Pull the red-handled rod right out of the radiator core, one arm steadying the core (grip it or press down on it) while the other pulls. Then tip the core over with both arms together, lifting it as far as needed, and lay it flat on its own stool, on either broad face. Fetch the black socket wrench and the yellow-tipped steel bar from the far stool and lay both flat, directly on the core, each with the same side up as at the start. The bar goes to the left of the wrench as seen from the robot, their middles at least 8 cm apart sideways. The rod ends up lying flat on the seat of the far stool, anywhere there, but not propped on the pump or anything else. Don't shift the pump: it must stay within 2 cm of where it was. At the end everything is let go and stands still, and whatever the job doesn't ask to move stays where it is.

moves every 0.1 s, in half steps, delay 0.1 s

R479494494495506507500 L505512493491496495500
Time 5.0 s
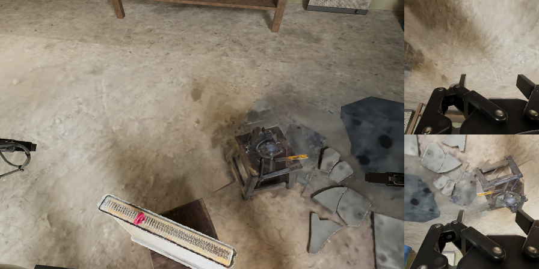C554 R625650319502589545401497510089e598601172 L363646346507588547400503509089e362601196

R458490486491510513500 L513524489485492492500
R419480475482520524500 L524546477470486483500
R386466466477526533500 L535560472459480474500
R355452458470532541494 L546574465448476467500
R338444451467536546494 L552580464442472464500
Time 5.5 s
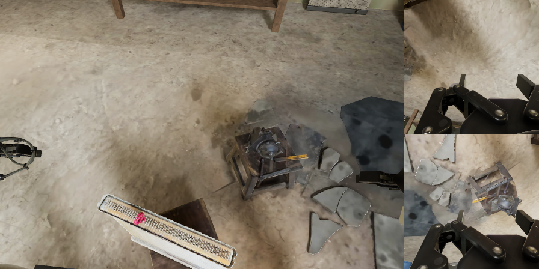C554 R611648315494593536404484523088e598601173 L366656341512594532401513500089e362597200

R331442448465538550492 L554582464438470463494
R329442448463540550500 L555582466435470461494
R329444448461540550495 L555580466433470461493
R329444448459540551500 L557580468433470461500
R329446448459540551495 L559578467431470461500
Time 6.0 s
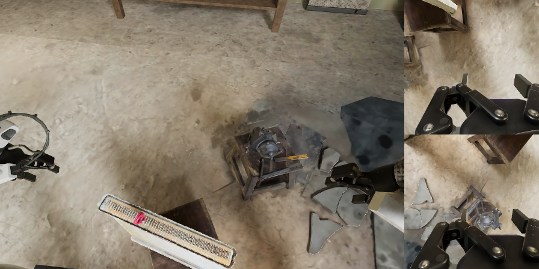C554 R583640306473593522420465548078e598601173 L375672332530595503408530476081e362588212

R327446448459542551500 L559578467431470461500
R327446446459542551495 L559578469431470461500
R329446444459540551500 L557578470431470461500
R331444442459540551495 L555580472432470463494
R332444440459540551500 L555580474432470463494
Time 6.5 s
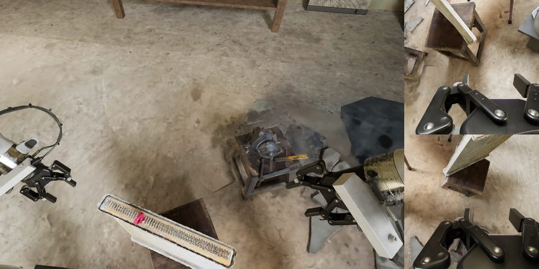C554 R547631297444582511453458578072e597601173 L386690322557577472426534442079e360578239

R334446438461542549494 L557582474432470463493
R334450438463542548500 L561584473434472463500
R335464446465544548495 L579588469435474461500
R336478450465546548500 L595594466437476461500
R339504461465546548500 L609592464444478464500
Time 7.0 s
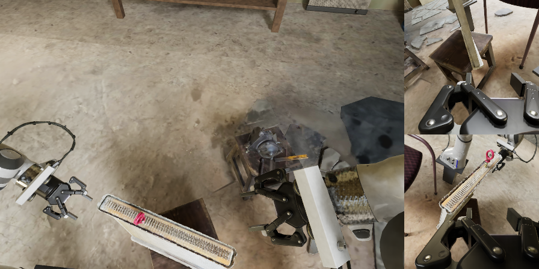C554 R514622287422562508486470594063e597606169 L400705313580546461448520417072e363578271

R342524471465546548500 L615588465448482467500
R356548486469542544500 L607576470459486472500
R367562494470540537500 L596564475465488476500
R390560502473534531500 L573548486476492481500
R404552504477528527500 L556534494482494486500
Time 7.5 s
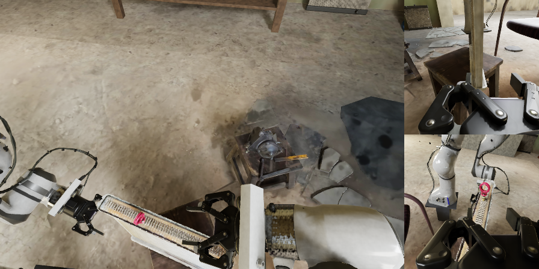C554 R484630282411542518515489598063e595612165 L418719305590521461460502408072e370588300

R426536508482522522500 L536518502491496489500
R441520512486516518500 L523506508497498492500
R459504514489512513500 L515500510501500494500
R473494515493508509500 L511496511504500496500
R481488514495506507500 L511494511504500496500
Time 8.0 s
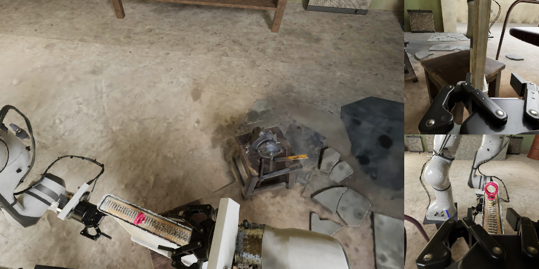C554 R476637282409536523524498597063e591613164 L421722304591517462462498408072e372593308

R485488512496504504500 L511494509504500496500
R487488509496504504500 L511496507
R487488509498504504500 L506500503
R489492507 L504500500
R492496505
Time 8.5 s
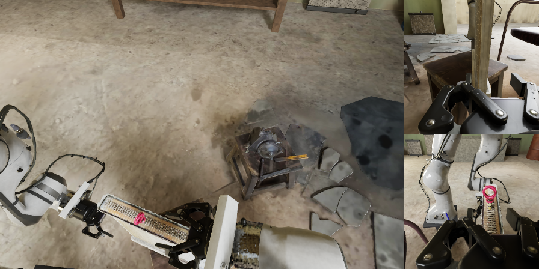C554 R474636283409534524525499597063e590612165 L423721305591516462462500408072e372594308

R496500502
hold
hold
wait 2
R489508507 L514510498
R476516517 L528522497
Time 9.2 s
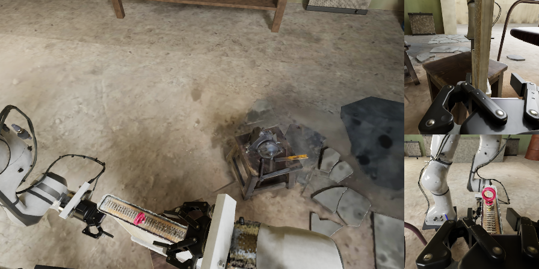C554 R474636284409534524526500597063e589612166 L423721305591516462462500408072e373594308

R459524529498500502500 L547534489498500502500
R446530536 L561544483
R440528537 L564544477501504506500
R435524531 L564540475501504506500
R444516524 L550532478501504506500
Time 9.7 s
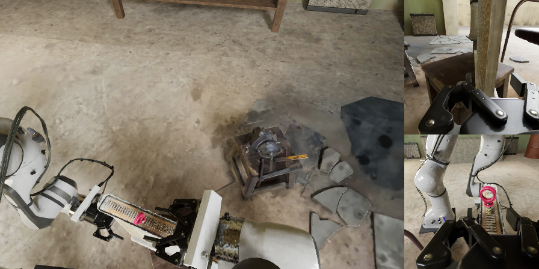C554 R465641288409534524527502596063e580610170 L434726303592514463463499407072e378597311

R454510517 L538524482503502506500
R471502509 L519518490503502506500
R484498504 L506514495503500506500
R492496501 L498512498503500506500
R496496500 L496510498503500506500
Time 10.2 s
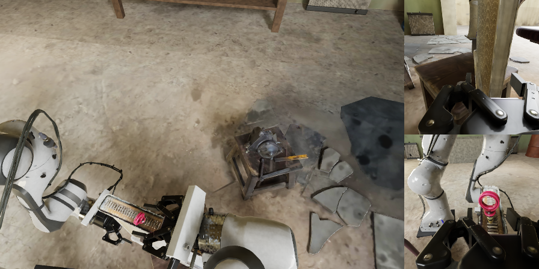C554 R459643290409534524527503596063e574608173 L440727301591514462462499408072e381599312

R498498500506498499460 L496510498503500506460
R500500502504498500460 L496510498503500506460
R500500500502498500460 L498508498502500504460
R500500500500500500460 L498504496500500504460
R500500500500500500460 L500500496500500502460
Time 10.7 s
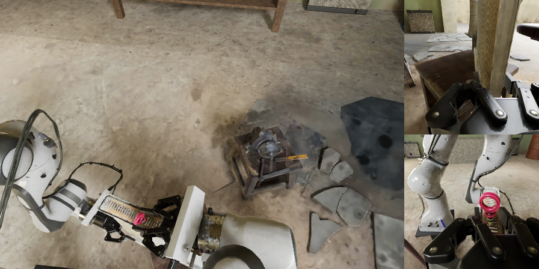C554 R459643290409533524526501597031e575608174 L439729301591517462462499408038e381599312

R500498500500500500470 L500498498500500500463
R500498500500500500480 L500496498500500500473
R500498498500500500482 L498496500500500500478
R500498498500500500482 L498496500500500500478
R500498498500500500482 L498496500500500500478
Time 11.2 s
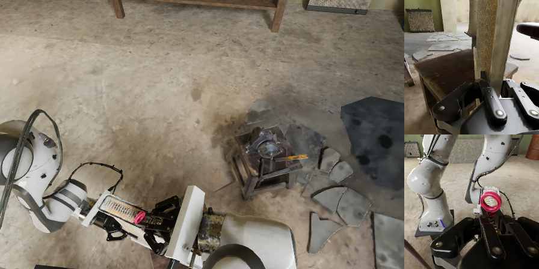C554 R459643291409533524526501597018e575607174 L439729300591517462462499408023e381599312

L498496500
L498496500
L498496500
L498496500
L500496500
L500496500
L500496500
L500496500
L500496500
L500496500
L500496500
L500496500
R502478498500494500490 L500496500
R504456498500486500490 L500496500
R506424495500476500490 L500496500
R508406495498470500490 L500496500
R510400497496470500490 L500496500
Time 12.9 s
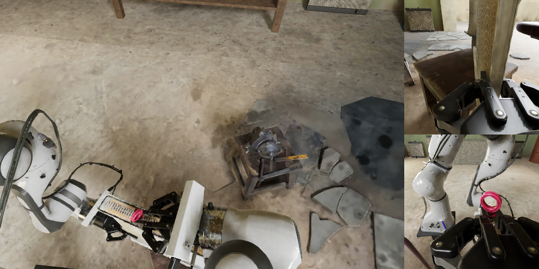C554 R459635290408532520520498598018e576606175 L439729300591518462462499408023e381599312

R510402497494470499490 L500496500
R508406495494476499490 L500496500
R504406496492482499490 L500496500
R501406494494488497490 L500496500
R501406492494492497490 L500496500
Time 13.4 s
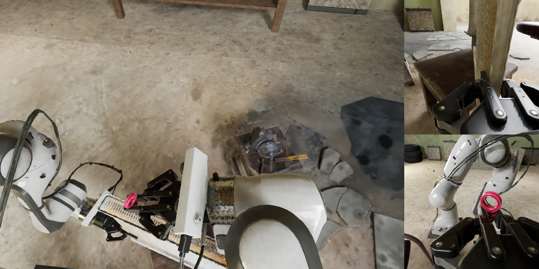C554 R460611291405531508508498600018e579598181 L439729300591517462462499408023e381599312

R503406492494494497490 L500496500
R505408493494494497490 L500496500
R506408495494494497490 L500496500
R506408499493494495490 L500496500
R504406502493494495490 L500496502
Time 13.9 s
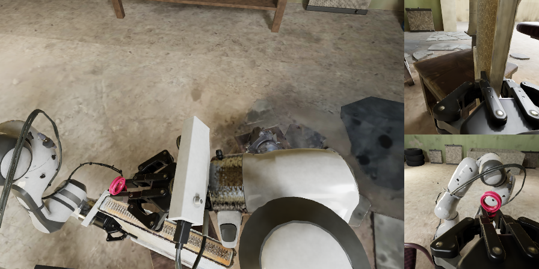C554 R461590289405530508508498600018e580596183 L439729300591517462462499408023e381599312

R505406506493494495490 L500496502
R505394508493494495490
R505382510493494495490
R525390527501488490490
R547402545508482485490
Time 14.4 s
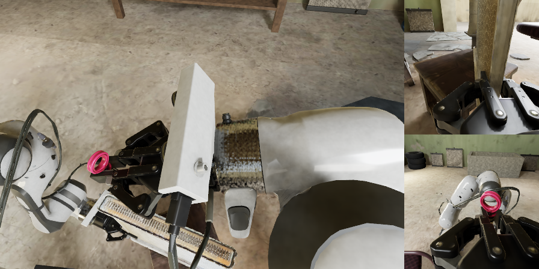C554 R461570288405530507507498600018e581592188 L439729300591517462462499408023e381598312

R581468576518474478490
R605528597525468473490
R618574608531462470490
R622596605535458470490
R623602599535456470490
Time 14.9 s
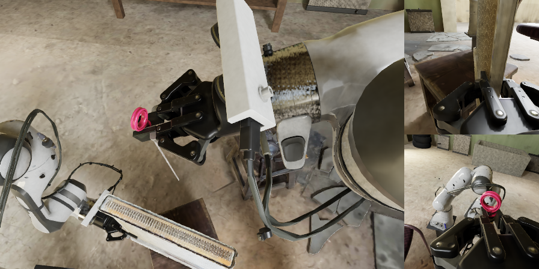C554 R478566302409542502494481598018e583585200 L439729300591517462462499408023e381598312

R625602593537456470490
R625600591537456470490
R626596589537456470490
R626596589537456470490
R628596587535456470490
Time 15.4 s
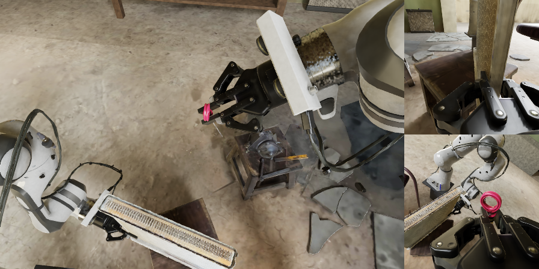C554 R503586324420560497465458584018e587579216 L439728300591517462462499408023e381598312

R628598587535456470490
R628600585533456470490
R627602581531458472490
R627606579529458473490
R625610577527460475490
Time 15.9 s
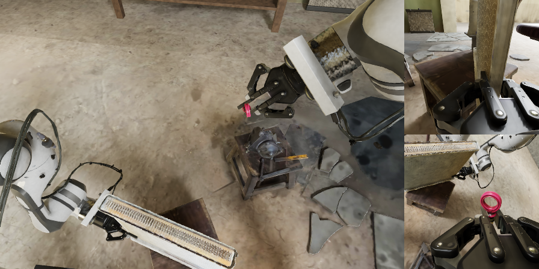C554 R526603343433575498441449562018e591576229 L439728300591517462462499408023e381598312

R621614579528462477490
R617620580528466477490
R615628578526468479490
R613636574524468479490
R614642568524470479490
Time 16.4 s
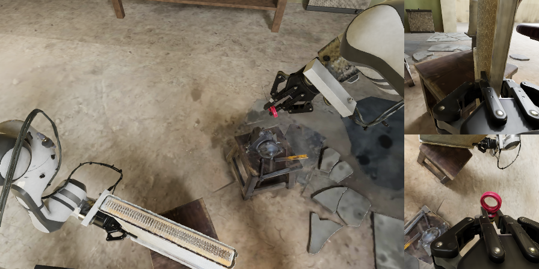C554 R548623360444583503424448540018e596576239 L439728300591517462462499408023e381598312

R614644566524470479490
R614644564524470479490
R613644562522470480490
R613644562522470480490
R611646562522470480490
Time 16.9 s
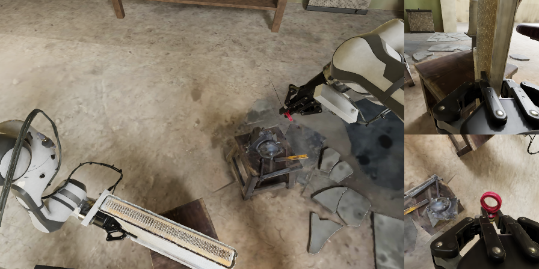C554 R569645376454588511414452519018e602577250 L439728300591517462462499408023e381598312

R611646562522470480490
R611646560522470478490
R609646561522470478490
R609644561522470478490
R607646561520468480490
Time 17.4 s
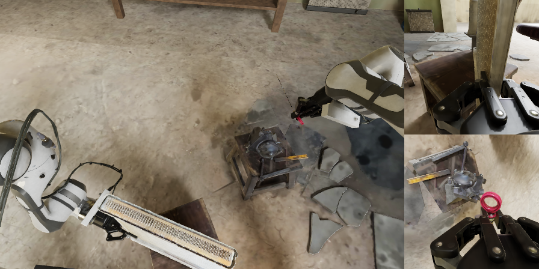C554 R588666391462590520408461501018e608580261 L439728300591517462462499408023e381598312

R596656554518470480490
R584666549516472482490
R554674536513476487490
R528678521509478489490
R509664507503482492490
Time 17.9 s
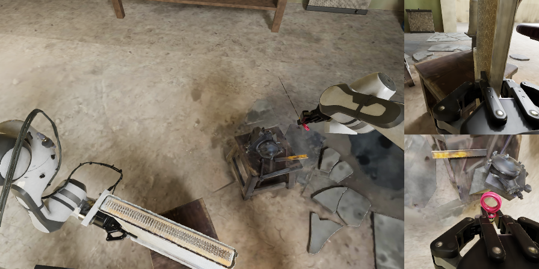C554 R605696404469590529405472485018e617589276 L439728300591517462462499408023e381598312

R496646496501484492490
R489614491499486494490
R489586487499488494490
R490556485497490494490
R494534483497490494490
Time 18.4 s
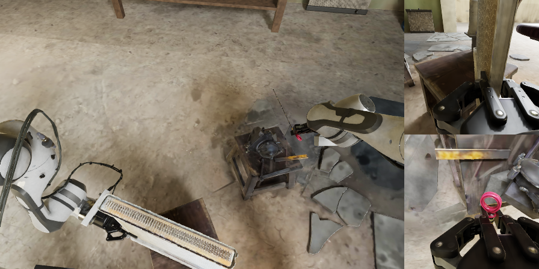C554 R605714406469590530405474482018e620596285 L439728300591517462462499408023e381598312

R494522483497490494490
R496518482498490496490
R496518480498490496490
R496520480496490496490
R496520480496492496490
